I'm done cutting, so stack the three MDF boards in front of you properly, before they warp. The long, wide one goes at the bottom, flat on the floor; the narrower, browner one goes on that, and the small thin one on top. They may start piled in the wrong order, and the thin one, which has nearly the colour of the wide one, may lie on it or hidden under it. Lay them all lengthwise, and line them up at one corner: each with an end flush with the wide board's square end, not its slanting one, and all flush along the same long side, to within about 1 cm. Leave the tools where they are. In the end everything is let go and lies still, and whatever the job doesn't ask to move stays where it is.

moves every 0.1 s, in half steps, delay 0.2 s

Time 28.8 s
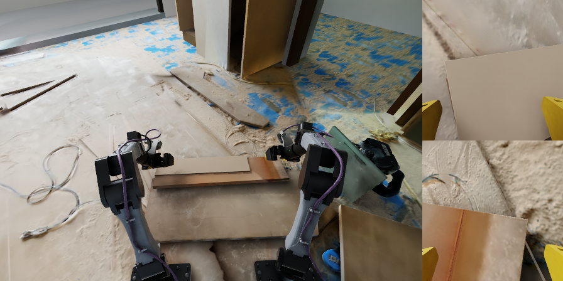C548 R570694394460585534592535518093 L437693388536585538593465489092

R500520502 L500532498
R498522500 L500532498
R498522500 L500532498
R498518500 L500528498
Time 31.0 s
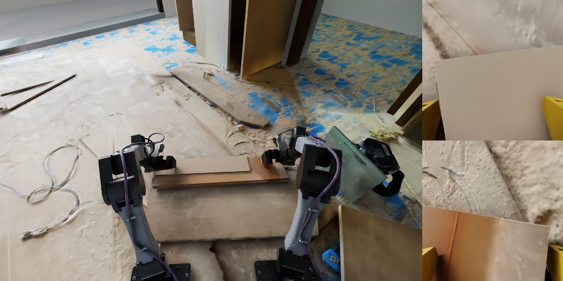C548 R567700394461586533592535518093 L438699388536585538593465491092

R420448483512482531500 L587464484512522472500
R420436483527482532500 L584452487526522472500
R422426483537482531500 L584440487538524473500
R424416483541480532500 L581430489544526474500
R421418475530478532500 L579434480535528474500
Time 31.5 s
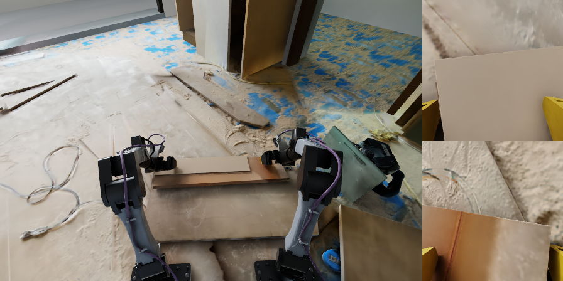C548 R566700394461584539592533520094 L438698388535583543594466490093

R421426467522478533500 L576440474525528474500
R418436460514478533500 L572450465513528472500
R418442452508478534500 L569458456508526471500
R414448447503476535500 L567462448502526470500
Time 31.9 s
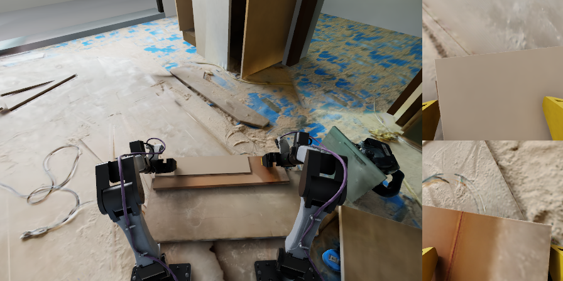C548 R567697392462579549593530523094 L439696387533577554594470486094

R413452443500476535500 L564468443497524471500
R414454439497478536500 L563472439495522471500
R413460434495478536500 L561476434491520470500
R413464431493478535500 L558480430490520469500
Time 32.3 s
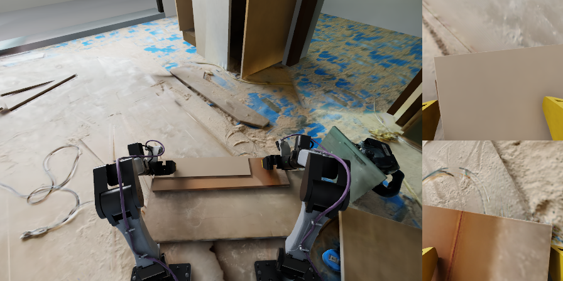C548 R566696388463578551593530523094 L439695384533576556594470484094

R414466429491478537500 L559484428490520469500
R414466427493478535500 L559484426490518469500
R417468425493478535500 L560486422488518469500
R417466425493480535500 L560484422488518469500
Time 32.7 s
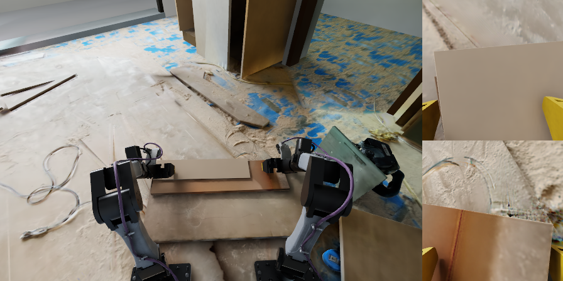C548 R565696383462578550593531522094 L438695380534576556594470484093

R419468421491482537500 L560486422488518469500
R421470414487484538500 L560486420488518467500
R422474410485484538500 L560486420488518467500
R422478408482486539500 L560486420488518467500
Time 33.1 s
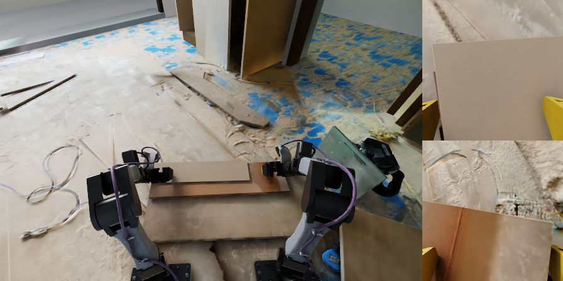C548 R564695380463577552593528525094 L437695375534576555594470484093

R422482406480486539500 L560488420488518469500
R423486404478486539500 L561492414486516467500
R423490404479486537500 L561494414484516466500
R426490419481484535500 L563492425484516466500
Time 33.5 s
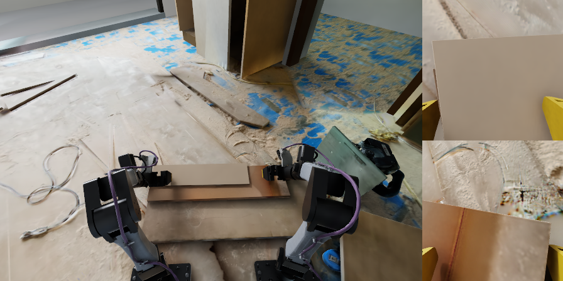C548 R564694374462576553593529525094 L436694370534576556594470483093

R428490429481484535500 L565494435484516466500
R428490439481484535500 L566494441484516466500
R428490439481484535500 L568494442484514466500
R428492439481484535500 L568494442482514466500
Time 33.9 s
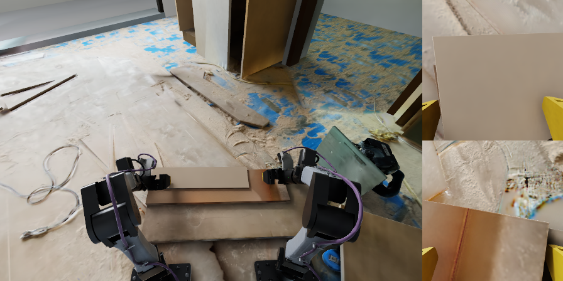C548 R563694370462576553593529524094 L435694367534576556594471483093

R428492437481484535500 L568494442482514464500
R456488455487488528500 L541490457487510473500
R481484470490492519500 L516486470491506482500
R490482478493494515500 L504484478493504484500
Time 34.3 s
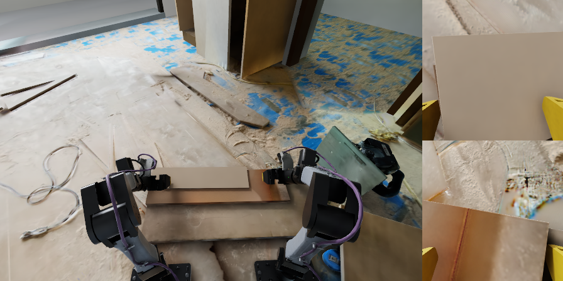C548 R563694370462576553592529524094 L435694366534576556594471483093

R509466498495496507500 L486466497493502493500
R527450517496500499500 L466446520498500500500
R520422534493498497500 L467418536493500503500
R513404541489498496500 L475402546489500504500
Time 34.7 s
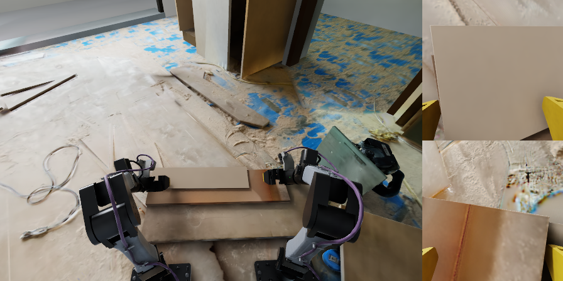C548 R564692369460577550592532523093 L435693364536577552593467484093

R474428530476500487480 L501430537475498512480
R439464513465504483480 L525470519462494517480
R413500496453506479471 L546508505452492519471
R420512493452514477481 L541520500449486523481
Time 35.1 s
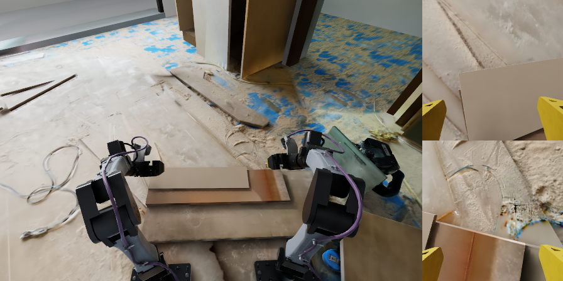C548 R564679379464579549593528523079 L433679374534579551594471483079

R458506496463516479491 L514512501461482521490
R465498500468520476481 L509506506465482524481
R459496502466518473481 L512502510464482528481
R467494504472516476490 L510500512469484525490
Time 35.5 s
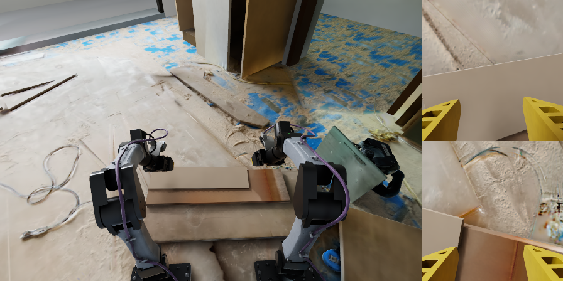C548 R549681379470590532595524521055 L443681374529590534596474487056

R455496500472514478481 L515502509469486525481
R465496493470516478481 L508502501469484525481
R466496498470516476491 L507500505469484525490
R481494492477512481500 L500500500476486518500
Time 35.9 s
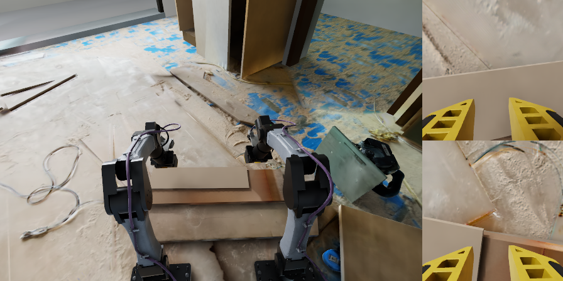C548 R539682382482596520598516513023 L449682378518596521598483494024

R487492485479510484481 L496498497478488518481
R493490484481510484481 L491496494481488517481
R491488492483508484500 L496496501483490517495
R490490490484506487500 L498496500485492515500
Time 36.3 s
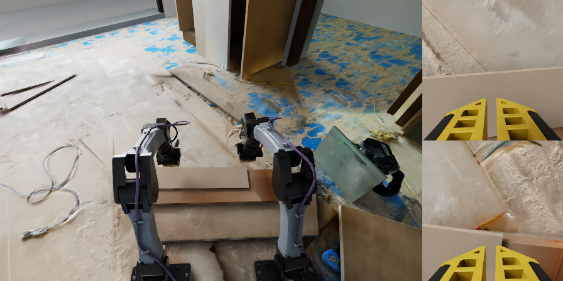C548 R532683384489599510599510508002 L453683379511599511599489499002

R490492486486504487500 L494496499485494513500
R496490487486506487500 L492496500487494514500
R498490489486506487500 L492496500487494514500
R496490491488504490500 L492496500487494514500
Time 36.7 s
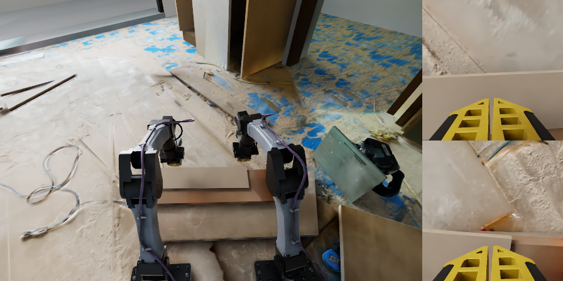C548 R529684384494600505600506506000 L455683379507600505600493501000

R498490487488504490500 L492496499490494512500
R505490485490502490500 L488494498492494511500
R509488485491502492500 L485494495494496511500
R513488486493502493500 L484494499494496509500
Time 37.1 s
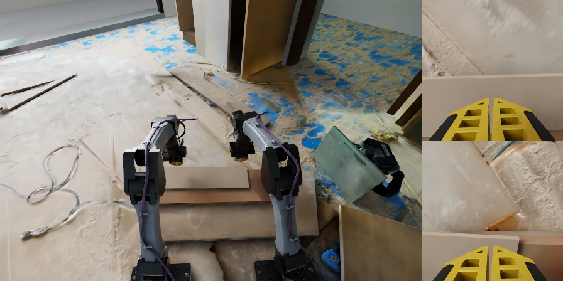C548 R526684385496600502600504504000 L457684380505600501600495502000

R512488490495502493500 L484494501496498509500
R512488492495502495500 L484494501496498509500
R509490494 L484496501496498509500
R507496493 L488496500497498507500
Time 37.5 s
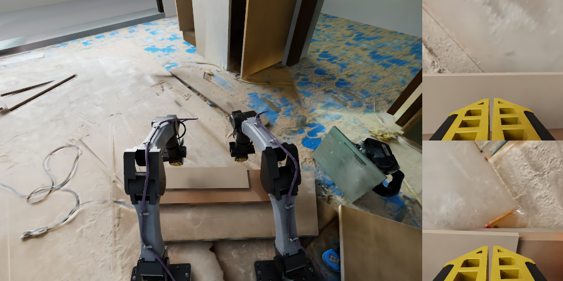C548 R526684384498600500600502504000 L457684380504600500600496503000

R505500495 L490498498
R503502496 L494500497
hold
hold
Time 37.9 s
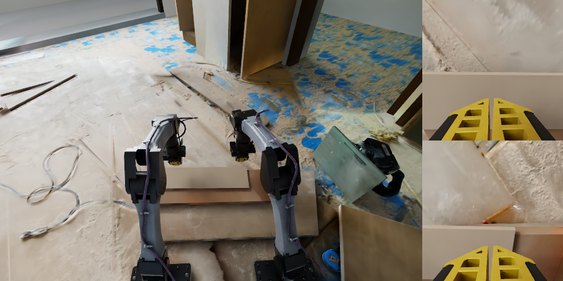C548 R527682383499600498600501503000 L455683380501600499600500504000

hold
hold
R499522506498500500500 L498522522498500500500
R500544512496500499500 L498544540494500499500
R499566514490500500500 L498566542490500498500
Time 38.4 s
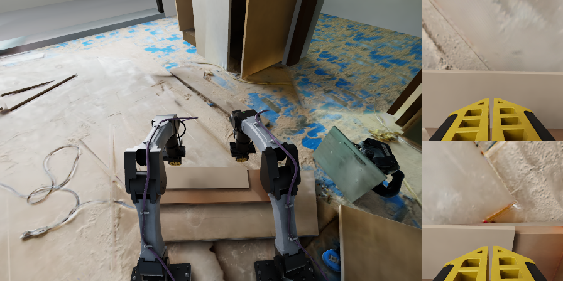C548 R527683383500600498600500503000 L455683380500600498600500504000

R496576520490500500500 L497576528484500497500
R496578522489500502500 L496574509482500499500
R496572524493500505500 L497568506484500497500
R498562502487500504500 L499546485484500497500
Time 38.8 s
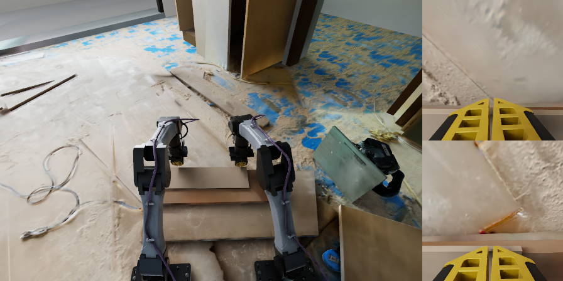C548 R527692383502599490600499503000 L455693386500600494600500504000

R499536484487498504500 L498524469482500497500
R497508473489498504500 L499504461484500497500
R497500465489498506500 L500500457484500497500
R497498453483498505500 L500500447480500496500
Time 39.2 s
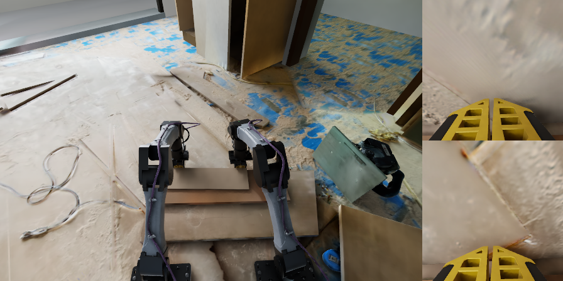C548 R528701384503599485600497503000 L455702386499599486600501504000

R496494446481498504500 L499500439478500496500
R496486444478498506500 L499494433474500495500
R498484436475498505500 L499488429472498495500
R499484431473498505500 L500486425472498495500
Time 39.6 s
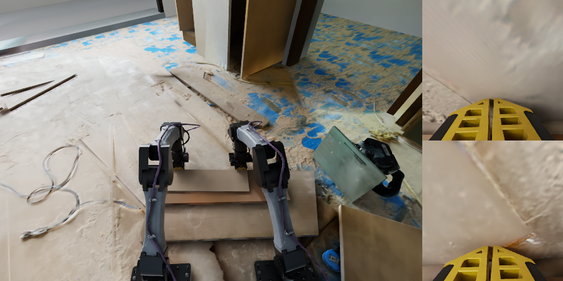C548 R528703382504598482600497503000 L455703383499598482600501504000

R500484425471498505500 L500486423474500495500
R501482421469500504500 L500486423476500496500
R501482419469498504500 L501486419476498496500
R501482419469498502500 L502486417476498496500
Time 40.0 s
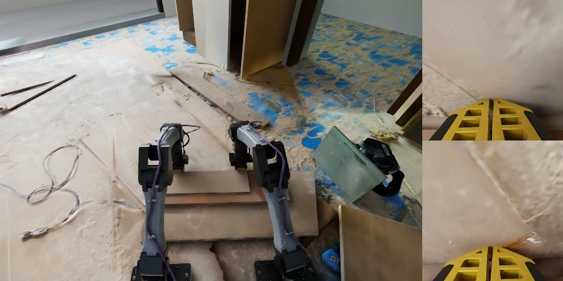C548 R528703381503598481600497502000 L455703379499597477600502503000

R502482417469498502500 L502486417476498496500
R500482423471498503500 L502484423476498496500
R500482427473498503500 L503486431476498496500
R498480457485498503500 L501484462489500496500
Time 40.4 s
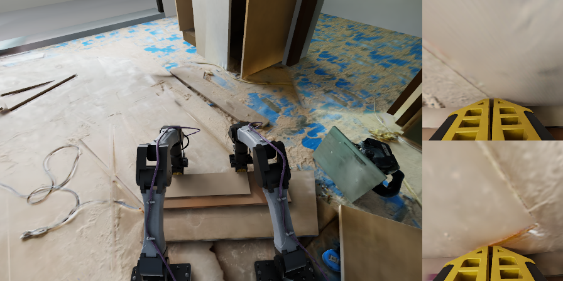C548 R528703379503598478600498502000 L455703375499597476600502504000

R496478487499498504500 L501482492501500496500
R496458501511498504500 L501460506515500497500
R495436513523498506500 L500440520527500497500
R498402512535498507514 L495406517540500495514
R500374510546498507507 L489378514549500497507
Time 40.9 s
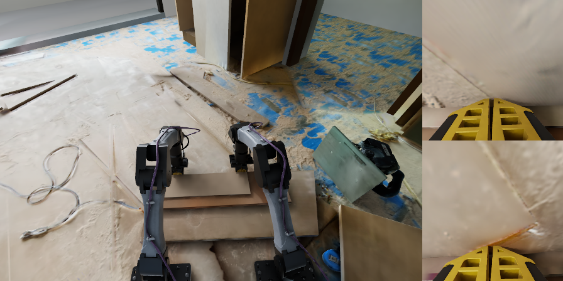C548 R528703379503598479600498502000 L455703375499597478600502504000

R512382502550498505523 L465388503549500497523
R523406498548498505517 L442410497547502499517
R518446499534498502511 L443450497535502499511
R522460504532498502523 L434466495533504500523
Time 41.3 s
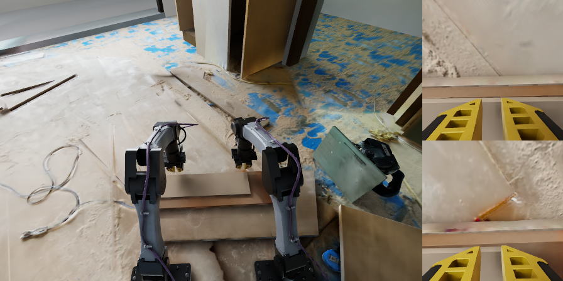C548 R530688378500600496600500502020 L453688375500600496600501505019

R528462505536498503523 L433466497535506500523
R528460503532498502511 L445462498533508500512
R531446508538496503523 L440452503536508501523
R526448513538494503523 L444452504538510501523
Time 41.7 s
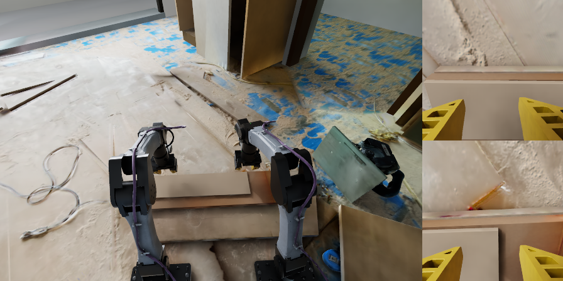C548 R533685373501600504600499502048 L443685370499600504600500507047

R528456505534494502511 L447458498536510501512
R520462510528494501500 L464464505531510500500
R515464515528494501522 L473466511529510497523
R514466513526494501523 L479470512527512497523
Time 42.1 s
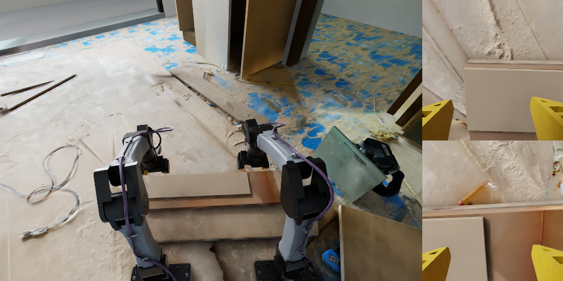C548 R537680372500599515600500501070 L433680367497599514600502508070

R515466509526494501512 L478472506527510497512
R515464509526494503500 L478468506527508497500
R512466510524494503500 L484468509527510497500
R510468512522494502500 L488468510525510497500
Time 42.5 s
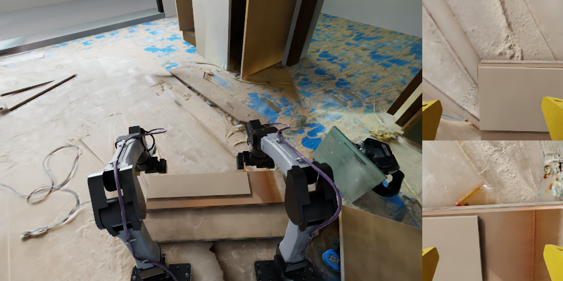C548 R539679371500598519600500501092 L429679367497598518600501508092

R508470512522494502500 L488472508523510498500
R508470510522494502500 L488472508523508498500
R508470510522494502500 L490472508523508498500
R506472511520494502500 L494474511523508498500
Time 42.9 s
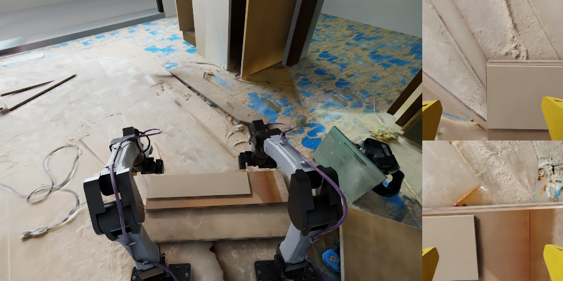C548 R541677371500597523600500502092 L426678366498597522600501507092

R504474513518494501500 L500474512521508498500
R502476513518496501500 L501476515521508498500
R502476513516496501500 L502476513519508497500
R502476513516496501500 L502478513519508497500
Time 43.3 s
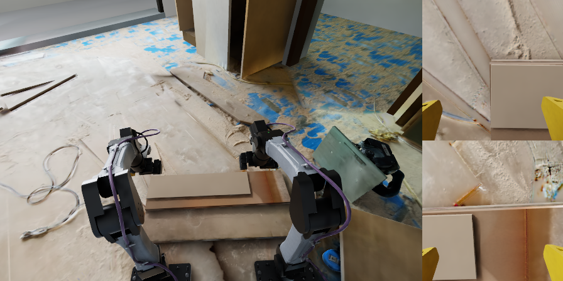C548 R542677370499597525600500502092 L425677365498597524600501507092

R502478513514496501500 L502478513518506499500
R502486511510498500500 L502478513516506499500
R501496506 L502484513512504500500
L500494508506502499500
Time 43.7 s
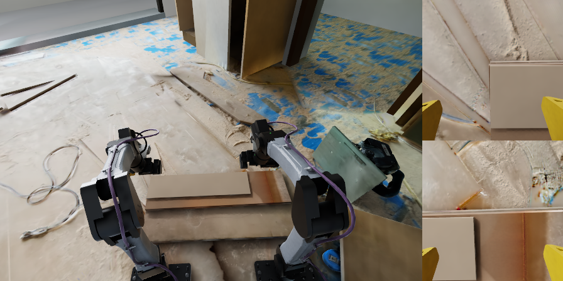C548 R542674371498595531600501503092 L425676365499596528600500505092

hold
L500504500
hold
hold
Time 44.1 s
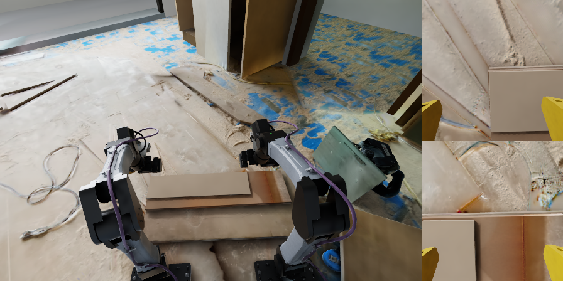C548 R542673372498594533600500504092 L425674367500595533600499504092

L498504498
hold
hold
hold
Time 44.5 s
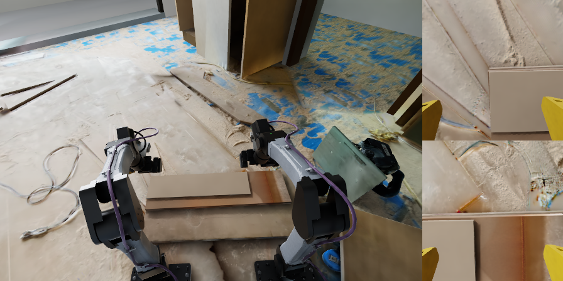C548 R542673372499594533600500504092 L425674367500594533600499504092

hold
hold
hold
hold
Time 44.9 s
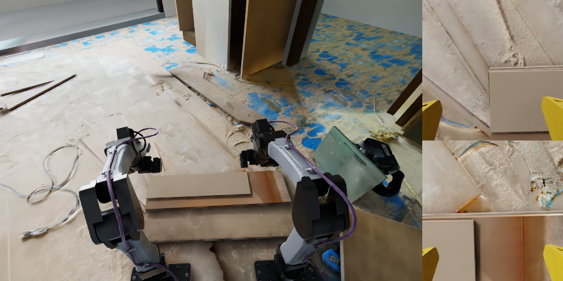C548 R542673372499594533600500504092 L425674367500594533600499504092

hold
hold
hold
hold
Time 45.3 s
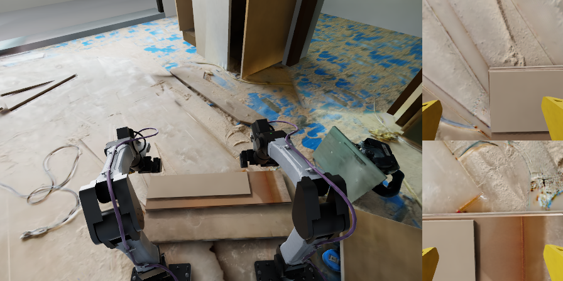C548 R542673372499594533600500504092 L425674367500595533600499504092

done
